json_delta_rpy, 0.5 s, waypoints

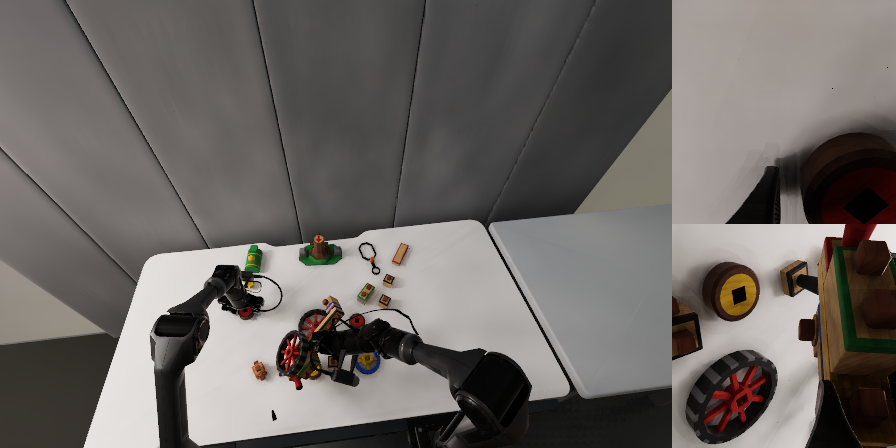R 234 -6 157, 21 69 -69, 7 70 71, 31. L 431 230 14, -1 -1 -100, -17 -98 1, 74. Camera -75 -47 1007, 65 -4 -76, -9 -100 -3

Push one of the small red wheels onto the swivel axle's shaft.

{"right": {"position": {"x": 0.2, "y": 0.2, "z": 0.3}, "rotation": {"roll": 0.1, "pitch": 0.0, "yaw": 0.0}, "grip": 0.00}, "left": {"position": {"x": -0.9, "y": 0.3, "z": -1.4}, "rotation": {"roll": 0.0, "pitch": -0.1, "yaw": 0.3}, "grip": 0.19}}
